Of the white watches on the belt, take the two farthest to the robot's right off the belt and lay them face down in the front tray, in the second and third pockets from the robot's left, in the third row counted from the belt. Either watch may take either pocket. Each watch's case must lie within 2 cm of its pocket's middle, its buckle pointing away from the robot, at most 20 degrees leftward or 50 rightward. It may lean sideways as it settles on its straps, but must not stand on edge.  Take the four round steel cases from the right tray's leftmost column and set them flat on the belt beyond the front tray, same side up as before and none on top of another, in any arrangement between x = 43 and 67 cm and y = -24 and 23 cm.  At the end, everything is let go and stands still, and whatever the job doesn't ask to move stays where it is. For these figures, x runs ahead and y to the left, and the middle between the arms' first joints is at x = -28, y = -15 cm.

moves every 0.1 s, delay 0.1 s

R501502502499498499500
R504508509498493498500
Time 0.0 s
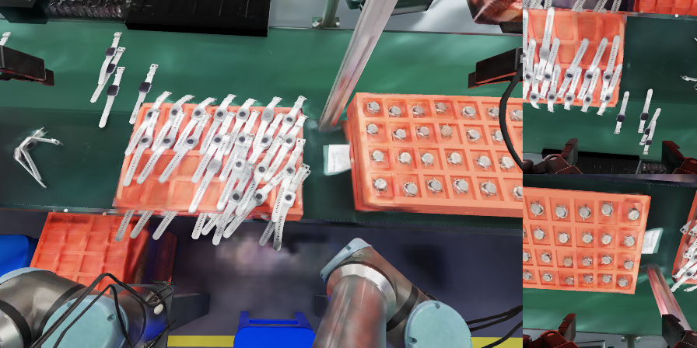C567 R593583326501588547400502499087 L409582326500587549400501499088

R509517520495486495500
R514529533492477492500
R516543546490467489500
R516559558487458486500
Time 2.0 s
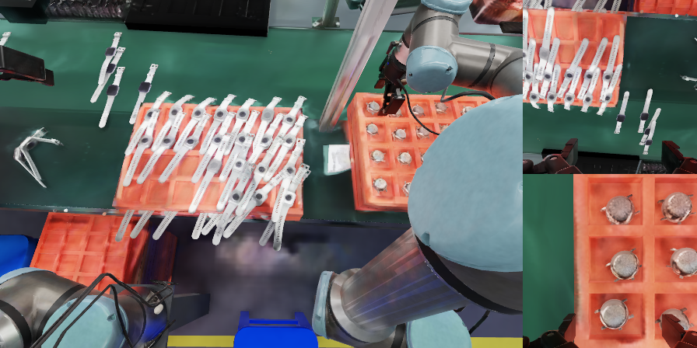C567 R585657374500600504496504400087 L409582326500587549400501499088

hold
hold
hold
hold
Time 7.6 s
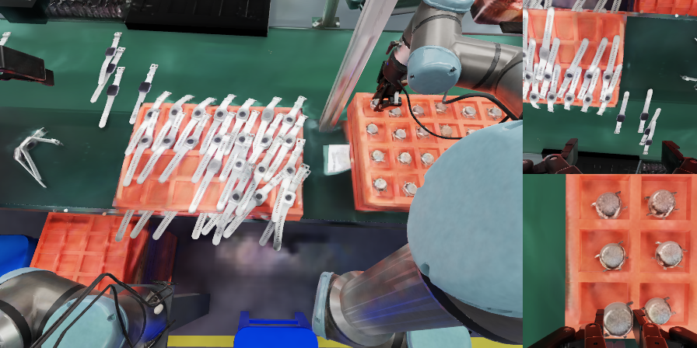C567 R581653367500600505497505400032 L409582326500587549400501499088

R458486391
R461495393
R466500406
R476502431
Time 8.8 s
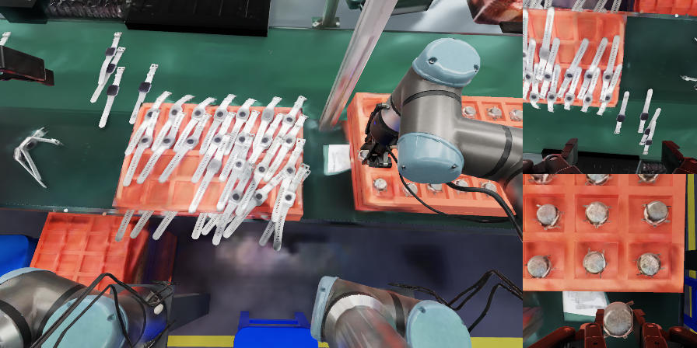C567 R566649327500600505497505400032 L409582326500587549400501499088

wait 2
R497498504
R487492513499501499490
R472484526499503499490
R451475540499505499490
R428468551499506499490
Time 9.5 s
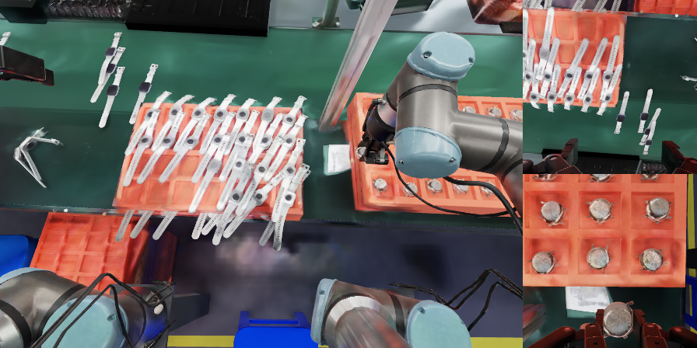C567 R563647329500600504496504400032 L409582326500587549400501499088

R405464557500507499490
R385464557500508499490
R405473543500506499490
R395476537500507499490
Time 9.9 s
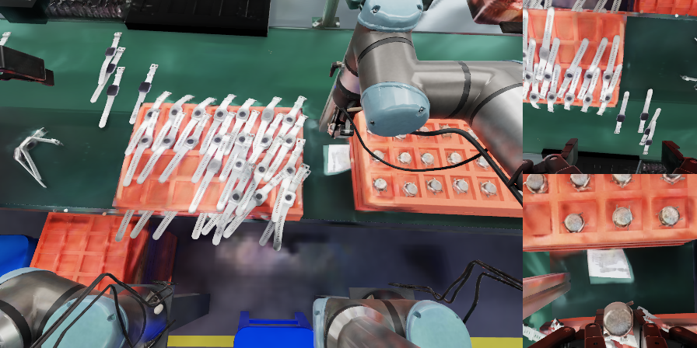C567 R543639342501600504490504401032 L409582326500587549400501499088

R390479529500507499490
R385481522501507499490
R390484515501506499490
R411489509501505499490
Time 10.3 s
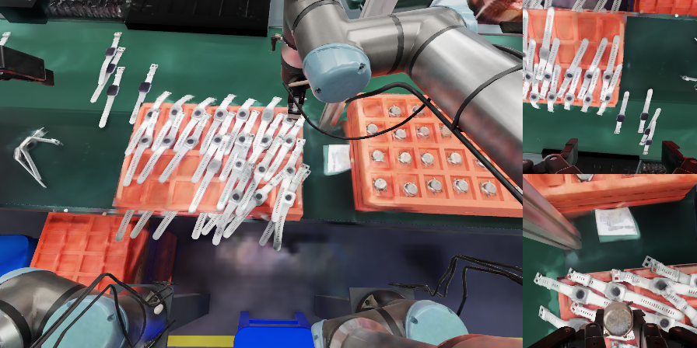C567 R518634350502600504485504401032 L409582326500587549400501499088

R439493504500503499490
R464496502
R481498501
R491499501
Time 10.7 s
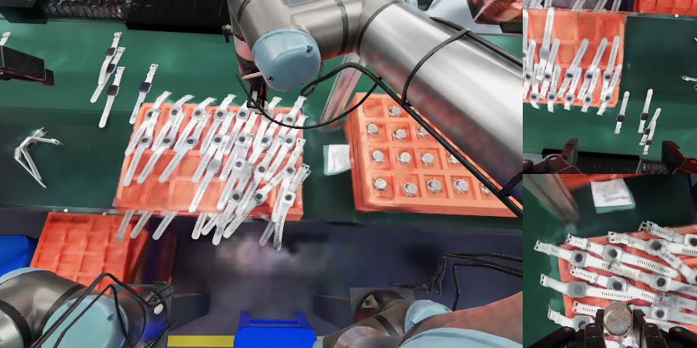C567 R500631351503600504482505402032 L409582326500587549400501499088

R496500500
hold
hold
hold
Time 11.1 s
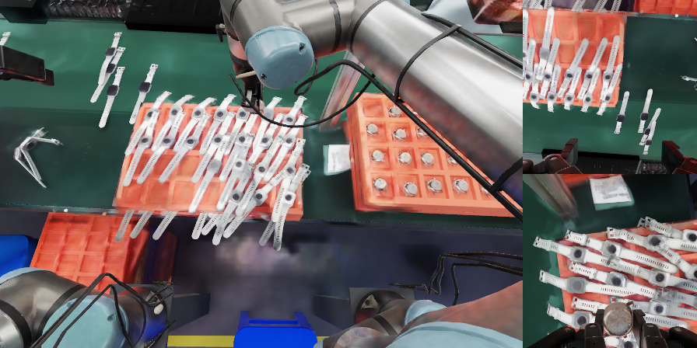C567 R499631351504600504481504402032 L409582326500587549400501499088

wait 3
R499501506
R494504523501501500490
R485511547501503500490
R476521575500505500490
R469534600500507499490
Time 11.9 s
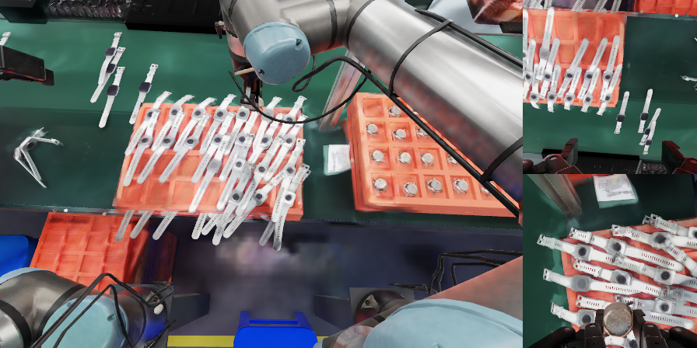C567 R497632356504600504481505402032 L409582326500587549400501499088

R463550618500508499490
R471544595500507499490
R470557599500507499490
R471568598500507499490
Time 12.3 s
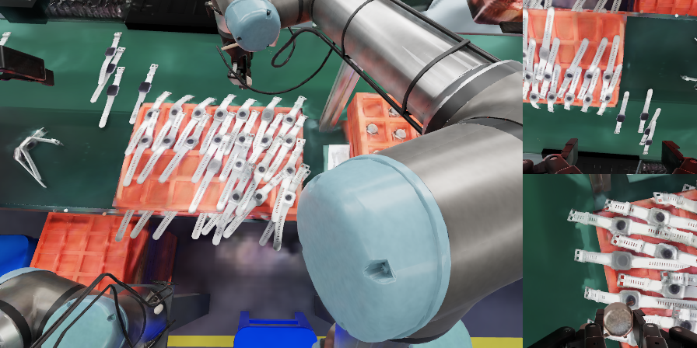C567 R489641380504600504475505403032 L409582326500587549400501499088

R471580599500508498490
R477566577500506499490
R480568569500506499490
R484563556500505499490
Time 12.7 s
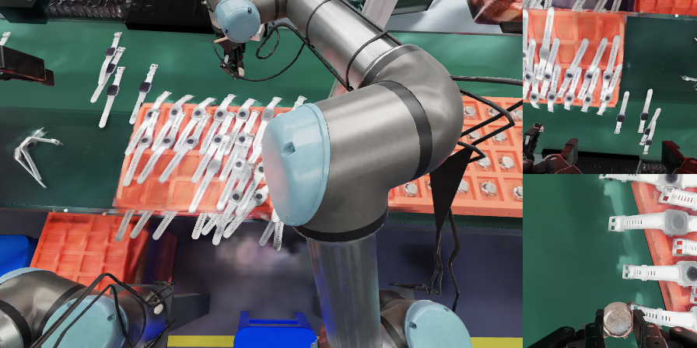C567 R483658402506600504470505405032 L409582326500587549400501499088

R488553544500504499490
R492538530500503499490
R495524518
R497514509
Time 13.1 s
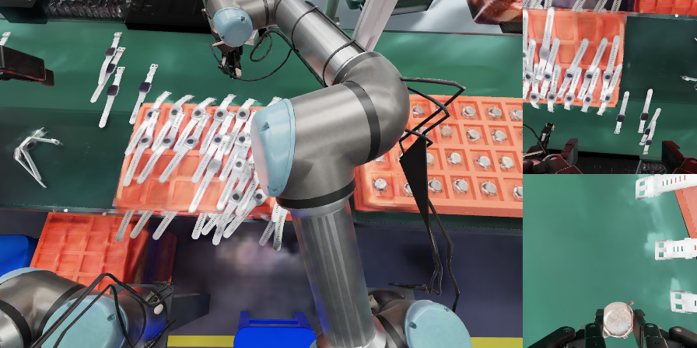C567 R479670414507600504466506406032 L409582326500587549400501499088

R498507504
R499504502
R499502501
hold
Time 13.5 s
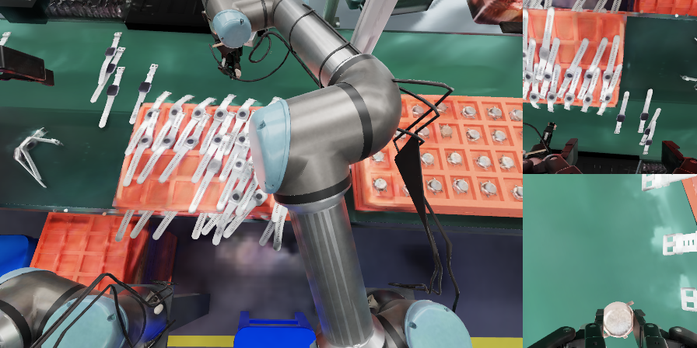C567 R479672415507600504466506406032 L409582326500587549400501499088

hold
hold
R500506499
R500511499
R500517499
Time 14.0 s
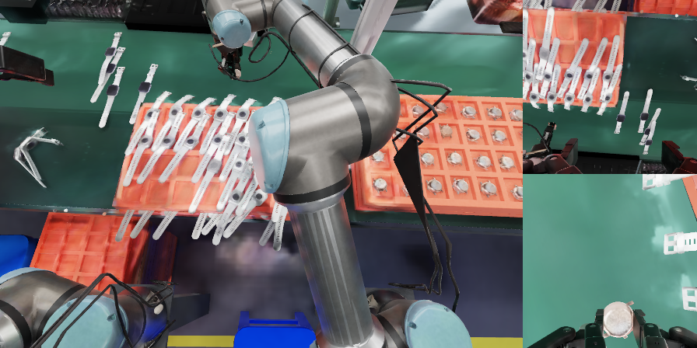C567 R479673416507600503466506406032 L409582326500587549400501499088

R500520499
R500517500
R500515500
R500514500
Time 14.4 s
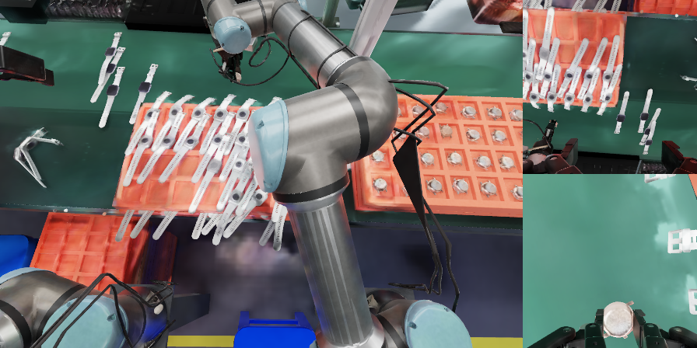C567 R479677415507600503466506406032 L409582326500587549400501499088

R500512499
R500510499
R500507499
R500505499
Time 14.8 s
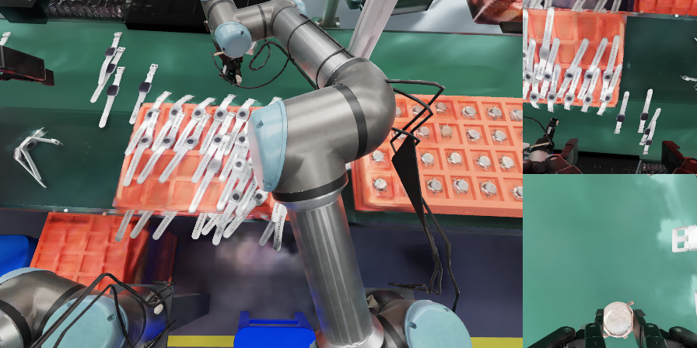C567 R479680415507600503466506406032 L409582326500587549400501499088

R500503500500500500514
R500502500500500500508
R500501500500500500508
R500501500500500500508
